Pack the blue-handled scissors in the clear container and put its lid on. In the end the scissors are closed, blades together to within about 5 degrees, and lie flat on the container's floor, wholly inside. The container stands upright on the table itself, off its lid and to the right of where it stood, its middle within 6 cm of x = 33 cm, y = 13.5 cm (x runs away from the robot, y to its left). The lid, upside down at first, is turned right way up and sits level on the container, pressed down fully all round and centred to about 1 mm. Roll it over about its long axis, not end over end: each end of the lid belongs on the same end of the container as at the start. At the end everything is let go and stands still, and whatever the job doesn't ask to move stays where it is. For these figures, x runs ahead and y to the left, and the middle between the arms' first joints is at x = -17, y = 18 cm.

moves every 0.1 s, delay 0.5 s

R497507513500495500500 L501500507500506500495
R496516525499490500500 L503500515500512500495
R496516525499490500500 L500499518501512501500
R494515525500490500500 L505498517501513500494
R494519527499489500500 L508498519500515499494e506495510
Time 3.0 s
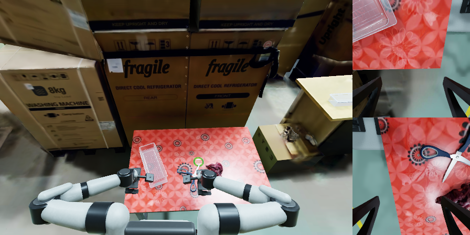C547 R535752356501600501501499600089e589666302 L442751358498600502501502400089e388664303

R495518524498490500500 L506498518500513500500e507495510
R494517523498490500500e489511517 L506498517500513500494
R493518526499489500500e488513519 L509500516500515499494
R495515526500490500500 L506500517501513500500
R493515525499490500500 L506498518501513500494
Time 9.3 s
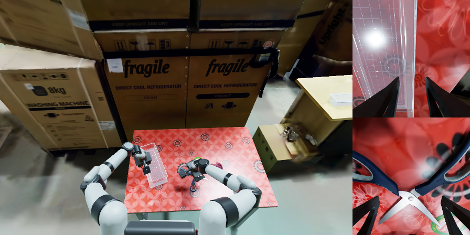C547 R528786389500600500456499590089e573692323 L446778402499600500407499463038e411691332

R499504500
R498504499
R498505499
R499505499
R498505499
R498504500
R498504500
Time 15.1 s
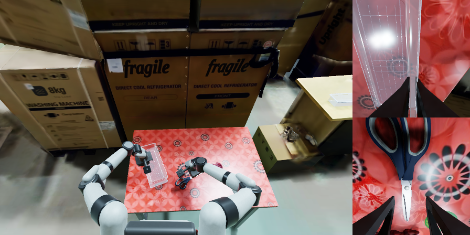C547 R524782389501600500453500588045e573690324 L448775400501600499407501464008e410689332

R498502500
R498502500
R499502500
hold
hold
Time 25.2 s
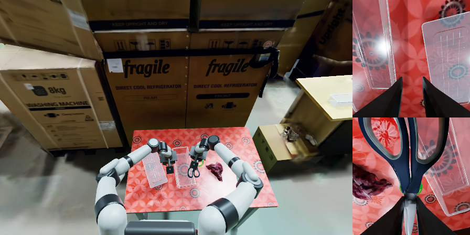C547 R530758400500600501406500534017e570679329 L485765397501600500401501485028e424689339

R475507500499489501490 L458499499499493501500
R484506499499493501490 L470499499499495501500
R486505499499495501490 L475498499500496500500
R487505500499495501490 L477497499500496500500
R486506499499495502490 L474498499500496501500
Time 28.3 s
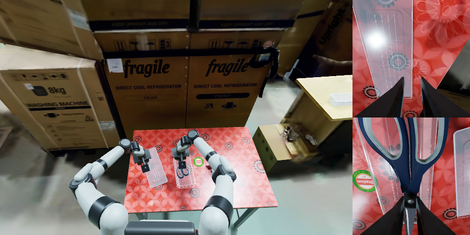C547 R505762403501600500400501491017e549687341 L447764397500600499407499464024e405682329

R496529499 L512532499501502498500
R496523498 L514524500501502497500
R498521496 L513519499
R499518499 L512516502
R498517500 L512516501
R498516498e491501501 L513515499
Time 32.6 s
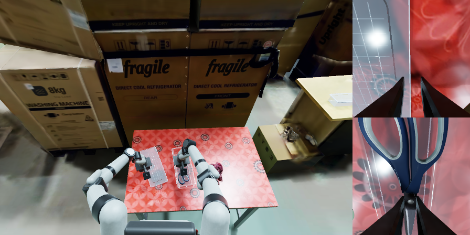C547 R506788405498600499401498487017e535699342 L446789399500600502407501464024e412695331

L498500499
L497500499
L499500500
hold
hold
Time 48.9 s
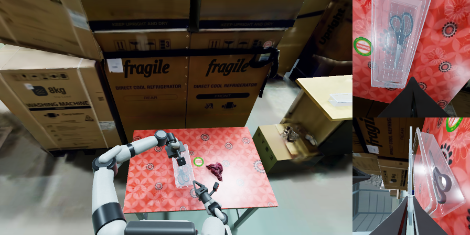C547 R524766371450509586515599499007e558737247 L497739394499600500407500463000e429663340

R500502500
R500504500
R501504500
R501504501
R500504501
R501503501
R501504501
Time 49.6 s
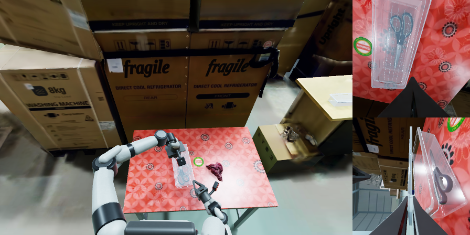C547 R524766371449508586515599499007e558738247 L497739394499600500407500463000e429663340

R501505501
R501505500
R502507500
R502508500
R500500500500500500494
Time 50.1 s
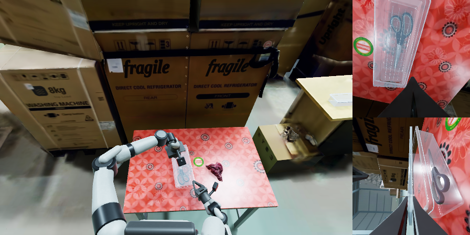C547 R523767371449508586515599500007e559738248 L497739394499600500407500463000e429663340

R500500500
hold
R501502500
R503501499
R505501498
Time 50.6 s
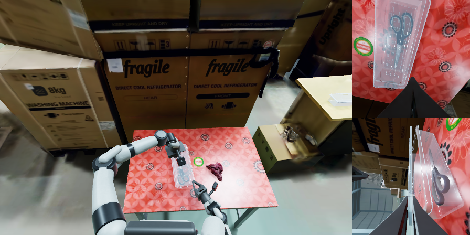C547 R523768371448507585514599501007e559738249 L497739394499600500407500463000e429663340

R505501496
R505501496
R505502495
R505502495
R503502495499500501514
R501502497499500501508
R501502497499500501506
R500501498
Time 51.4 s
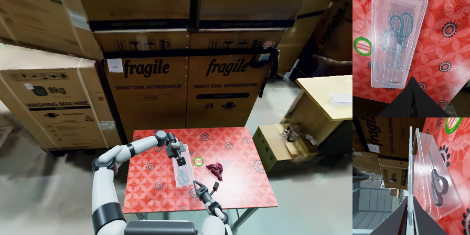C547 R525768371449507586515599501007e559738248 L497739394499600500407500463000e429663340

R500501498
R500501498
R504501497
R509501496
R510500496
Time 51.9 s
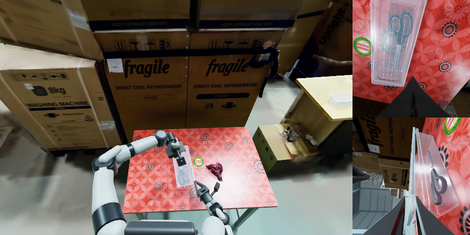C547 R526768371449507586515599501014e559737248 L497739394499600500407500463000e429663340

R510501496
R512500497
R514498498
R517493499500500500513
R520489500500500500513
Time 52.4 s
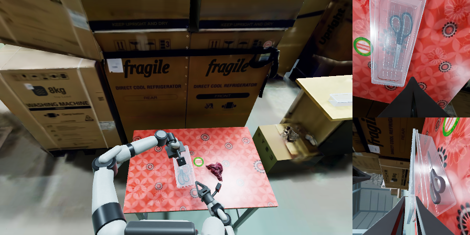C547 R528768370449507585515599501014e560736247 L497739394499600500407500463000e429663340

R524486502500500500521e500500501
R526485502499500500515e497502502
R517492503499501500509
R506497503
hold
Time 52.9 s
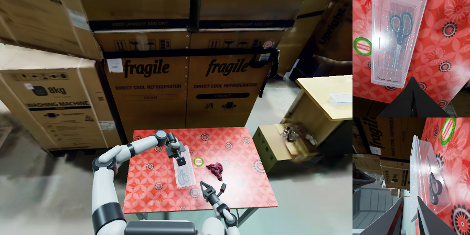C547 R536765369449506586514599501022e562735246 L497739394499600500407500463000e429663340

hold
hold
L507513504
L515525507
L519529506
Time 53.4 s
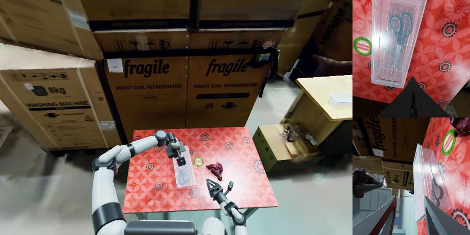C547 R544761369448507585515599501039e562735246 L497739394499600500407500463000e430664340

L521528506
L520528508
L520527506
L518523505
L514519504
L510516503
L508512503
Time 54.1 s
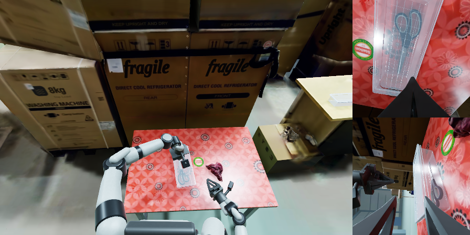C547 R544761369448507585515599501039e562735246 L503751398498600501407498463000e437671343

L506509503
L503508502
L501506501
L501505501
L501504502
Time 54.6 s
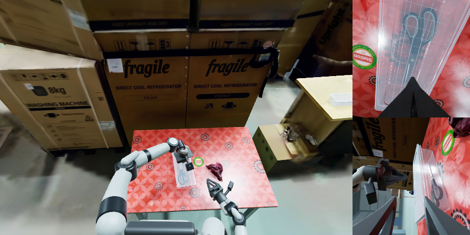C547 R544761369448507585515599501039e562735246 L509763400498600500407498463000e446679344

L501505501
L501504501
L501504501
L501502502
hold
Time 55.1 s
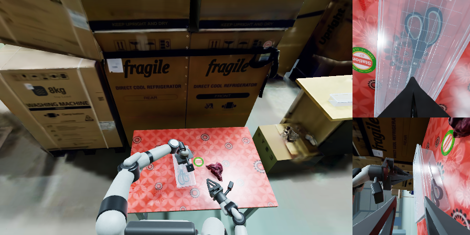C547 R544761369448507585515599501039e562735246 L510767400498600500407499463000e448682344

L501498502
L501497502
L501498502
hold
hold
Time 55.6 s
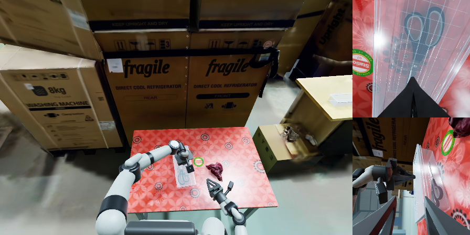C547 R544761369448507585515599501039e562735246 L510770400498600500407499463000e449683344

hold
hold
L498502499
L497504498
L494506497
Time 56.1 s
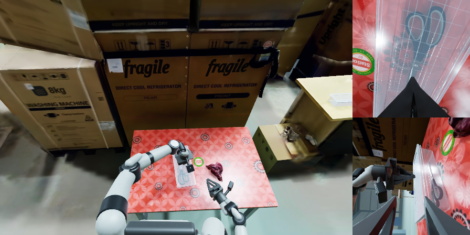C547 R544761369448507585515599501039e562735246 L510769400499600500407499463000e449683344

L492508497
L491509496
L488510497499499502500
L486510498499498502500
L484511499499498502500
L482513498498498503500
L481514497498498503500
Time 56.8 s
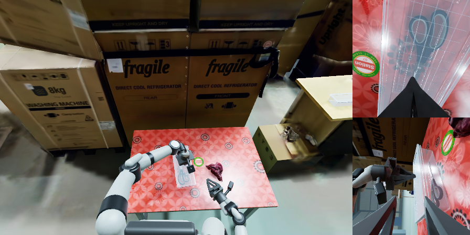C547 R544761369448507585515599501039e562735246 L512770399501600500406501465000e449684344

L480515497498497504500
L478517496498497504500
L479517495498498504500
L478518495497498504500
L477517495497497504500
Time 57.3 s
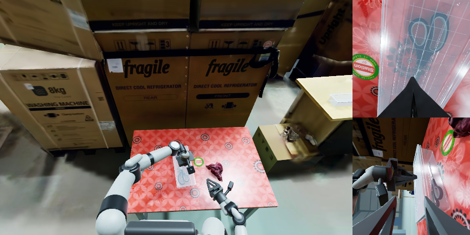C547 R544761369448507585515599501039e562735246 L512771398502600500406501465000e449684344

L477516496497497504500
L476518495497497504500
L475520494497497505500
L474521494497497505500
L475520494497497505500
L475520494497497505500
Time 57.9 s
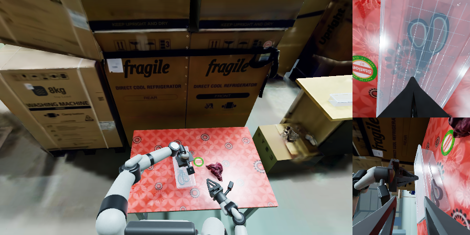C547 R544761369448507585515599501039e562735246 L512772398501600500406501465000e449685344

L474520494497497505500
L474520494497497505500
L475520494497497505500
L475520494497497505500
L475520494497497505500
L474520494497497505500
L478516496497497505500
L481512498497496506500
L482502499497496506500
L484492499498497505500
L478477494499498504522
L473464490500498503522
L463458489501497503540
L455459486500497503535
L464477492500497503522
L477493501500497503506
L487503500499498503500
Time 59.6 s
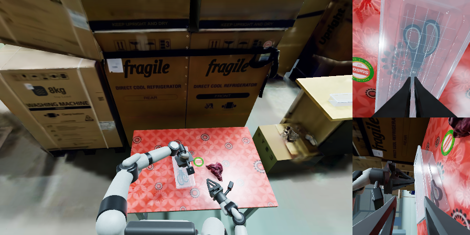C547 R544761369448507585515599501039e562735246 L510769395498600497407497464005e447683344

L489503499499498502500
L490503499
L490503499
L492502499
L495501499
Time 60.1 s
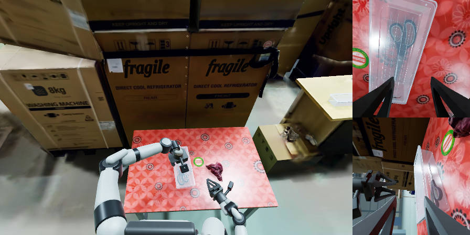C547 R544761369448507585515599501039e562735246 L501752391498600499407497463053e433670342

L498500499
hold
hold
hold
hold
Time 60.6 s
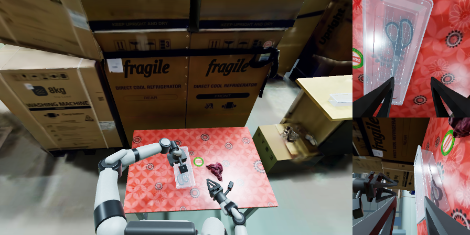C547 R544761369448507585515599501039e562735246 L499753391496600498408496462053e432670341

hold
hold
hold
hold
hold
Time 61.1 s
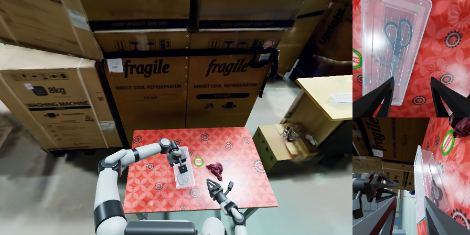C547 R544761369448507585515599501039e562735246 L498753390496600497408495462053e432670341

hold
hold
hold
hold
hold
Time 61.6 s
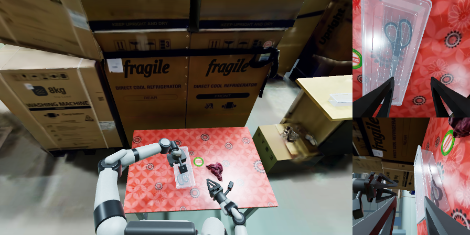C547 R544761369448507585515599501039e562735246 L498753390496600497408495462053e432670341

done
